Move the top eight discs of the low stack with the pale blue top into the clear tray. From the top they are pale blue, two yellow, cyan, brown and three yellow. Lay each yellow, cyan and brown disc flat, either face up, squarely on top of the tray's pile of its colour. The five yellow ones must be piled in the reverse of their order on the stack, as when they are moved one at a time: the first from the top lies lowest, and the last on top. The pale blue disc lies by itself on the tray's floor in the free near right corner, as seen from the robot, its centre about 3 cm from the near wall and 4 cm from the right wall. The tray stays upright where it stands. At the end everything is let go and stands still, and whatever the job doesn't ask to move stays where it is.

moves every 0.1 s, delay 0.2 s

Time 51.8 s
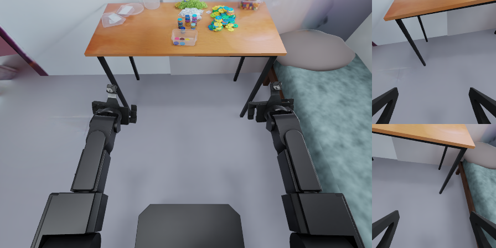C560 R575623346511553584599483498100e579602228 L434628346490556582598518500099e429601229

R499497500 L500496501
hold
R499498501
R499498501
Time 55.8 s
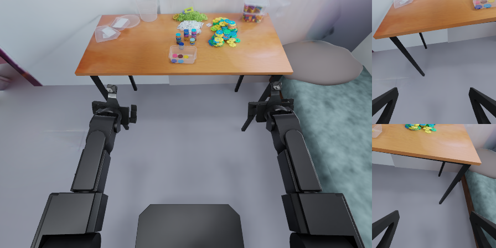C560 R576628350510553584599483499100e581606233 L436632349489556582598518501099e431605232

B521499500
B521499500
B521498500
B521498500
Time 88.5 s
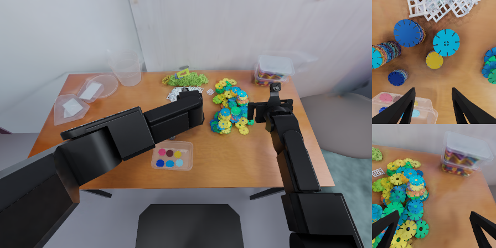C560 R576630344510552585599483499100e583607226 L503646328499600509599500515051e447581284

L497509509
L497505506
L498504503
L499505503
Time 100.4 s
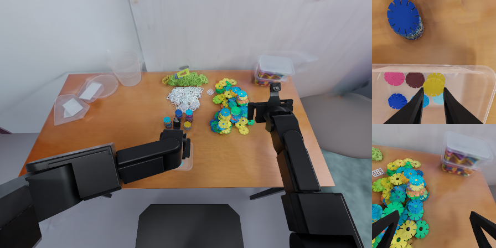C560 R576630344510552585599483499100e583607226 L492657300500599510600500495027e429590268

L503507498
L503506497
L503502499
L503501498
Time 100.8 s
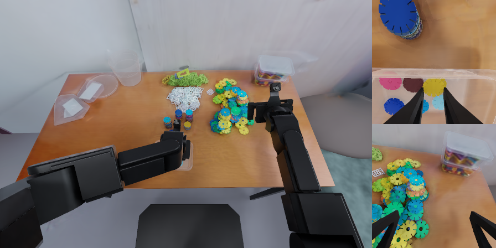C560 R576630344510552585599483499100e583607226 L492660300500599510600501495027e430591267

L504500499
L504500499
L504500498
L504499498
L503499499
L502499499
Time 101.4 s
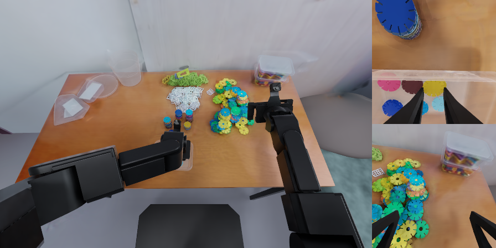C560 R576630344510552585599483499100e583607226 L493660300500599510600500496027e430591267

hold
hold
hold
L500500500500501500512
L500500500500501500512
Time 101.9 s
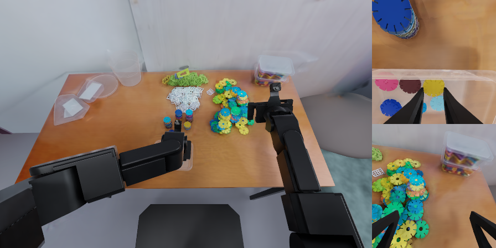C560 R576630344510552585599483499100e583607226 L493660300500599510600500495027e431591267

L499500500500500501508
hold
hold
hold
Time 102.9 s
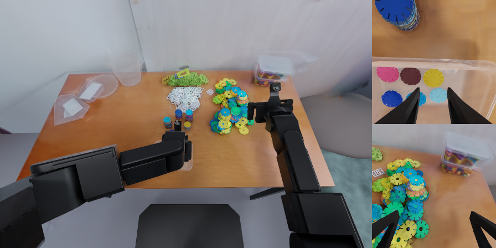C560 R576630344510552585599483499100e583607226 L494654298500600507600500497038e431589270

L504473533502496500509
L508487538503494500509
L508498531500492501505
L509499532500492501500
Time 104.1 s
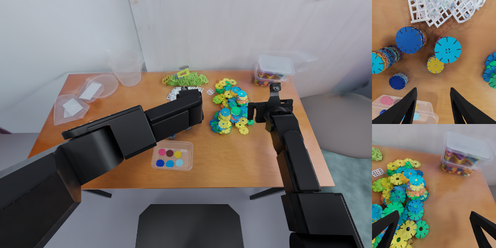C560 R576630344510552585599483499100e583607226 L503646330499600509599500515046e448581284

L498509507
L500508503
L500507501
L499508499
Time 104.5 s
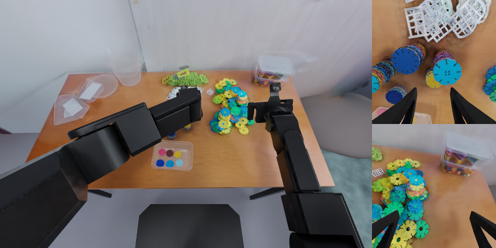C560 R576630344510552585599483499100e583607226 L502650334498599510599500516046e450581284

L499509498
L499509497
L500507498
L500503498
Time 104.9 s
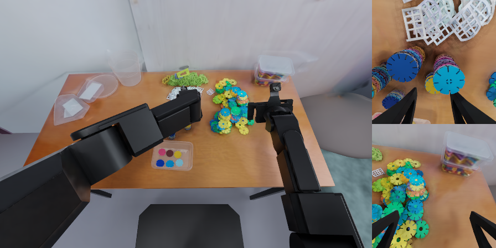C560 R576630344510552585599483499100e583607226 L502653334498599510599500516046e451582284

hold
hold
hold
L501500498
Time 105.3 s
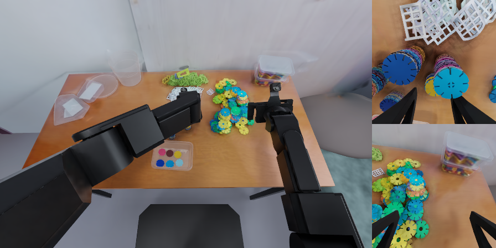C560 R576630344510552585599483499100e583607226 L502654334498600510599500516046e452583283

L502500496
L502502497
L501503498
L502503500
L502502500
L501503499
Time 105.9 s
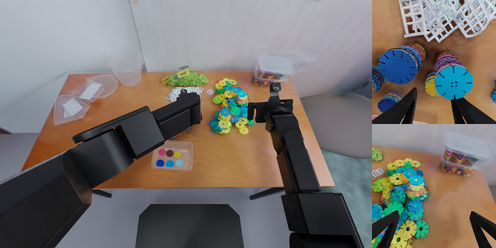C560 R576630344510552585599483499100e583607226 L502655333498600510599500516046e452583283

L499502499
L500502499
hold
hold
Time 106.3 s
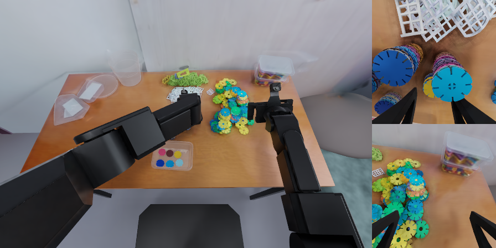C560 R576630344510552585599483499100e583607226 L503656333498600510599500516046e452583283

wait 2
L500499500500499500495
L500499500500499500495
L500499500500500500495
L500499500500500500495
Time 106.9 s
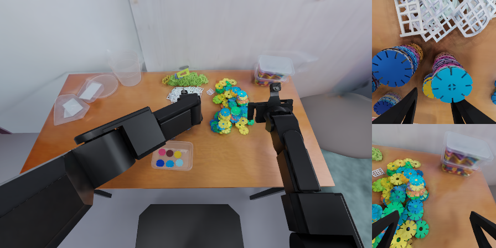C560 R576630344510552585599483499100e583607226 L503656333499600510599500517041e453583283

L499499500500500501495
L499500500500500500495
L500499501500500500495
L499499500500500501495
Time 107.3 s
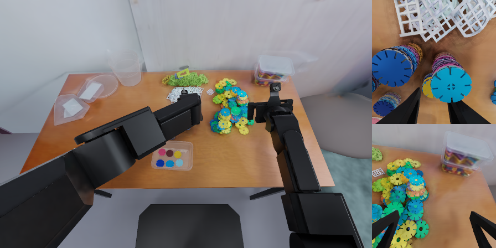C560 R576630344510552585599483499100e583607226 L503656333499600510599500517035e453583283

L499499500500500501495
L500499501500500500495
L500499501500500500495
hold
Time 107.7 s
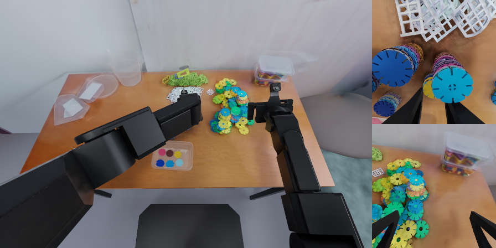C560 R576630344510552585599483499100e583607226 L503656333498600509599500517027e453583283

hold
hold
L500494500
L500490498
L501480494501502499500
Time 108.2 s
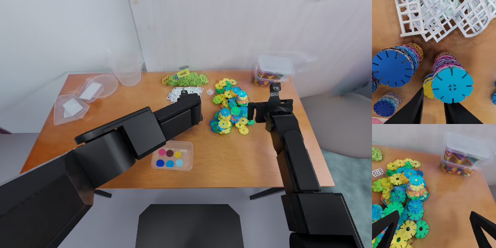C560 R576630344510552585599483499100e583607226 L502656332498600508598500518027e452583283

L500472492502504499500
L492472486503507500500
L486475480503510500500
L488482479502509499500
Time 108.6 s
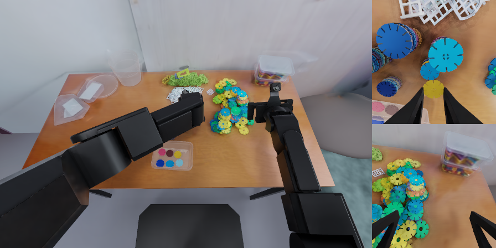C560 R576630344510552585599483499100e583607226 L503649327499600507599500516027e448583283

L490489475502509499500
L490493468502510500500
L489497467500509500500
L488501465499507500500
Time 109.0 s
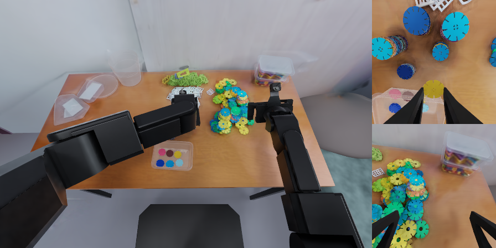C560 R576630344510552585599483499100e583607226 L499643319500599510600500504027e438582282

L489499469500506499500
L491499470500506499500
L492500480500503500500
L495502485
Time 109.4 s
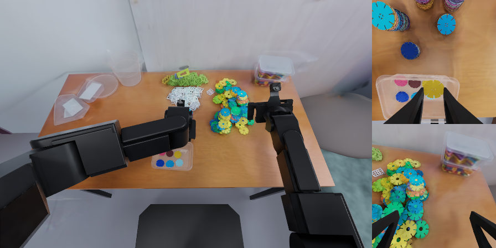C560 R576630344510552585599483499100e583607226 L495643308501600510600500497027e432583278

L495503486
L493506483
L492506485
L493503490
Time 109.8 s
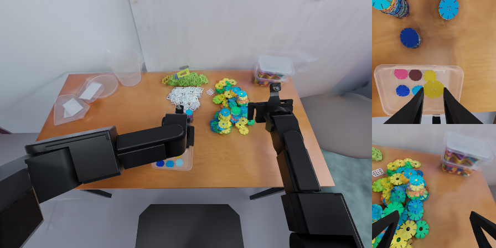C560 R576630344510552585599483499100e583607226 L495645303501600509600499496027e430584276

L495504494
L495506496
L495508496
L495508497
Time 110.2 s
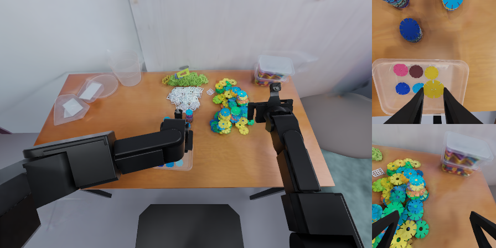C560 R576630344510552585599483499100e583607226 L494646301501600510600499495027e429585274

L495507498
L496503498
L496501499
L497500499
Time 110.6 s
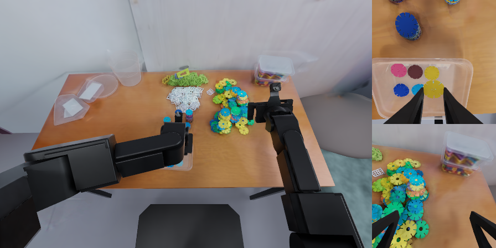C560 R576630344510552585599483499100e583607226 L494648301501600509600500495027e429586273

L497500499
L497500499
L497500499
L497499500
L497499500
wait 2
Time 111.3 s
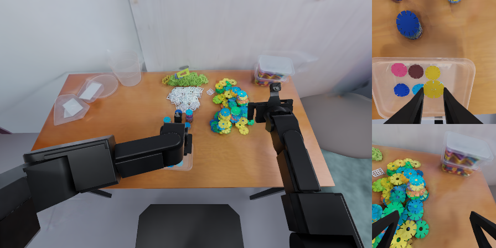C560 R576630344510552585599483499100e583607226 L493649300500600509600500495027e429587272

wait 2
L501508500
L502515499
L502519497
L502513497
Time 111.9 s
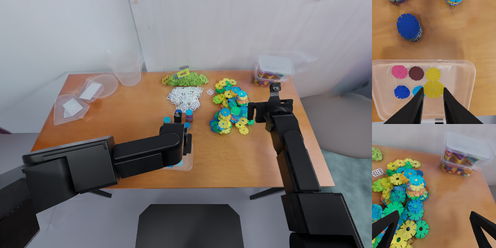C560 R576630344510552585599483499100e583607226 L493651301501599511600500495027e428587271

L505508499
L508506501
L507508499
L506507498
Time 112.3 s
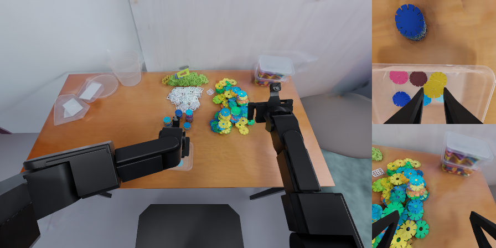C560 R576630344510552585599483499100e583607226 L492655301500599510600501495027e429589269

L506506499
L506507499
L506508499
L506506498
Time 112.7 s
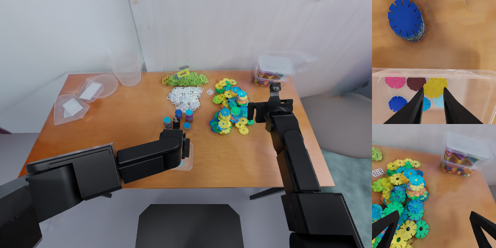C560 R576630344510552585599483499100e583607226 L492658301500599510600501495027e429590268

L506502499
L507500499
L507499499
L507499499
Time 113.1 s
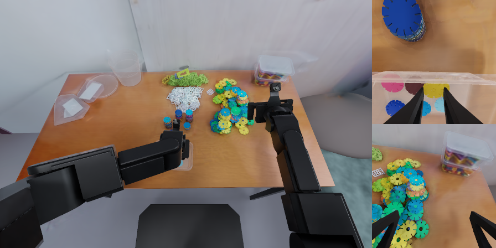C560 R576630344510552585599483499100e583607226 L491660301499599510600501496027e430591267

L505499500
L502500500
hold
hold
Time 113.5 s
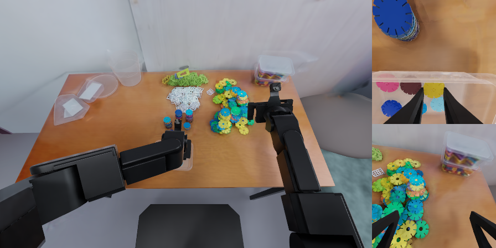C560 R576630344510552585599483499100e583607226 L493660300500600510600500495027e431591267

hold
L501499500500500500512
L501499500500500500512
L500499500500500500508
hold
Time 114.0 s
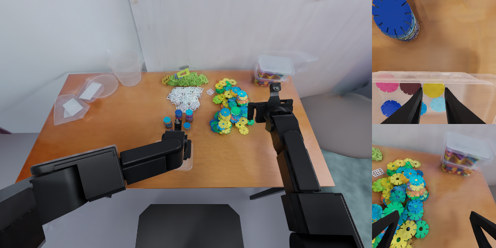C560 R576630344510552585599483499100e583607226 L493660300500600510600500495037e431591267

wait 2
L500494500
L499488500
L500475501
L502462504
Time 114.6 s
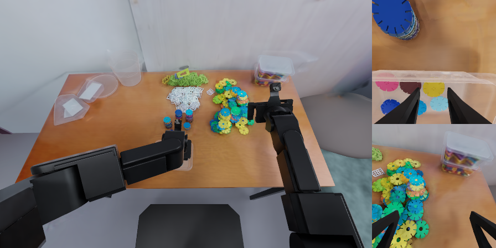C560 R576630344510552585599483499100e583607226 L493659299500600508600501497038e431590269

L505459523504500499500
L507463536503496500500
L510477542502493500509
L514490542502492500509
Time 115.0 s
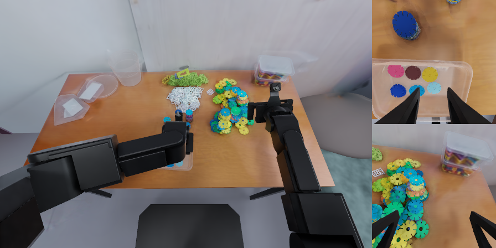C560 R576630344510552585599483499100e583607226 L494646305500600508600500501038e432586274

L512499539501490500505
L504501524500493501500
L503500528501494501500
L505502533501495501500
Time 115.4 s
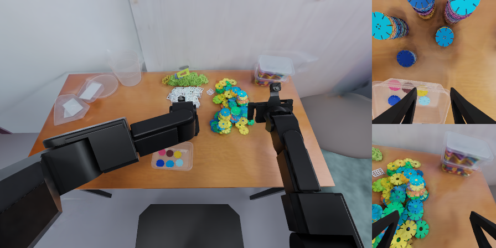C560 R576630344510552585599483499100e583607226 L499645317500600508599500510046e440583281

L508501535501494501500
L505499523501495501500
L500506515
L499512511
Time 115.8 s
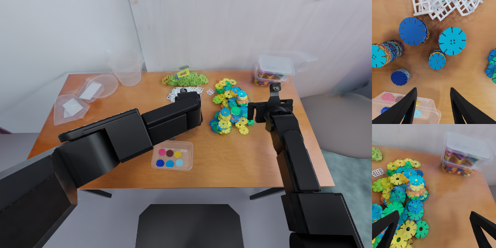C560 R576630344510552585599483499100e583607226 L502646327499600509599500516046e446582283

L499513509
L500510507
L500507504
L499506502
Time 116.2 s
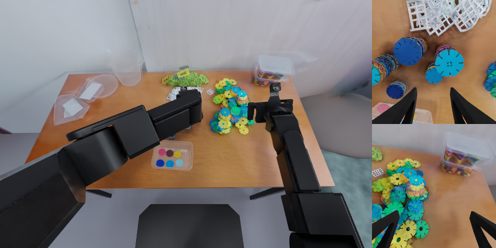C560 R576630344510552585599483499100e583607226 L502650332498599510599500517046e449582284

L500507500
L500508499
L501509497
L501509497
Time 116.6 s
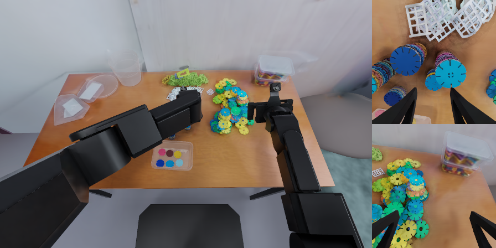C560 R576630344510552585599483499100e583607226 L502652333498599510599501517046e451582283

L501507498
L500504498
L500501498
hold
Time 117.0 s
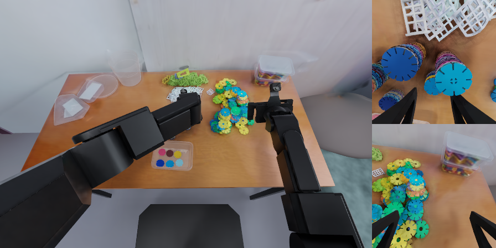C560 R576630344510552585599483499100e583607226 L502654332497599510598501517046e452583283

hold
L501500499
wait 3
L501501499
L501503499
L501504500
L500504500
L499503500
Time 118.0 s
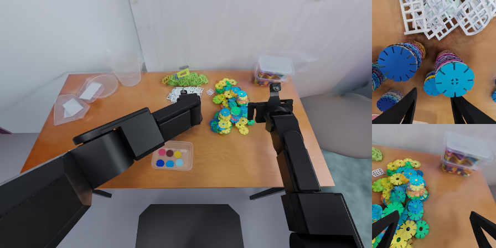C560 R576630344510552585599483499100e583607226 L502655332498600510599500517046e452584282

L499502500
hold
hold
hold
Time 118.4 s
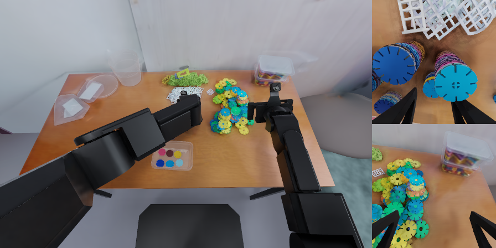C560 R576630344510552585599483499100e583607226 L502656332498600510598500517046e452584282

hold
L499500500500500500495
L499499500500500500495
L500499500500500500495
L500499500500500500495
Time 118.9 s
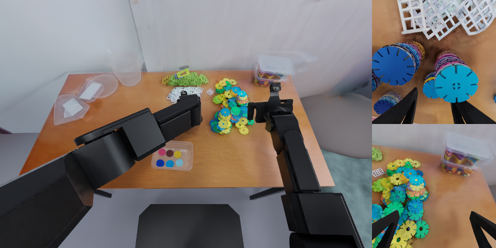C560 R576630344510552585599483499100e583607226 L502656332498600510598501517042e453584282

L499499500500500500495
L500499500500500500495
L499499500500500500495
L500499500500501500495
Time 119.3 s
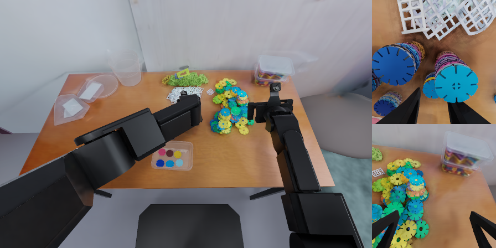C560 R576630344510552585599483499100e583607226 L502656332498600509598501517035e453584282

L500499500500501500495
L498499501500500500495
L498500501500500500495
hold
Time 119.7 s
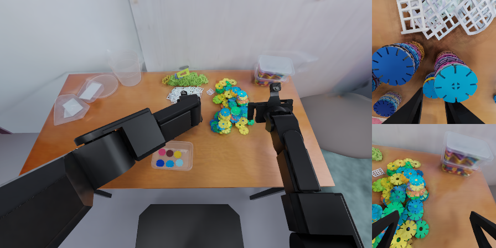C560 R576630344510552585599483499100e583607226 L502656332498600509599500517027e453584282

hold
hold
L501494499
L501489498
L500479495
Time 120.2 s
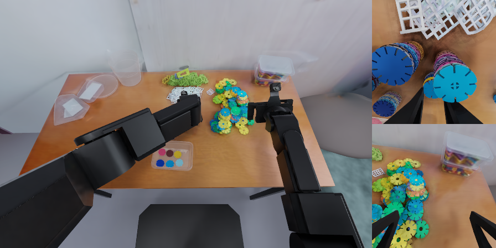C560 R576630344510552585599483499100e583607226 L503656332498600509598500517027e452584282

L496472492
L489474486500505501500
L487476480499509500500
L486481482500508500500
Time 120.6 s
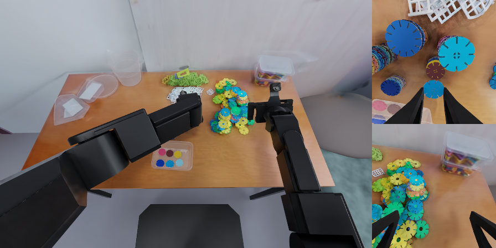C560 R576630344510552585599483499100e583607226 L502649325499600504599500517027e447583282

L486487478499507500500
L487491473498508500500
L488494474498508500500
L485496473497507500500
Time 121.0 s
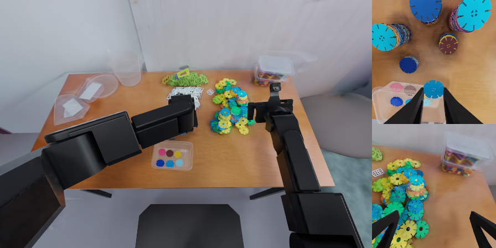C560 R576630344510552585599483499100e583607226 L497644316500600500600500508027e437581282

L485499467496507500500e477493496
L486501468497506500500e479493497
L485499471498506501500
L488497474499504500500
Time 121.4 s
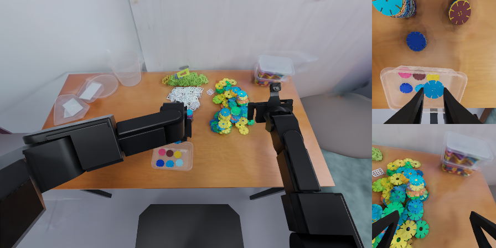C560 R576630344510552585599483499100e583607226 L491644304500600494600500500027e429580280

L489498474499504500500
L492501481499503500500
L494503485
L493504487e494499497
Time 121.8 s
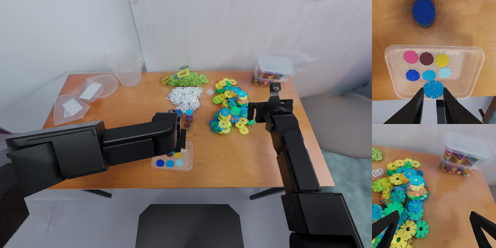C560 R576630344510552585599483499100e583607226 L488643296501600493600499496027e424579278

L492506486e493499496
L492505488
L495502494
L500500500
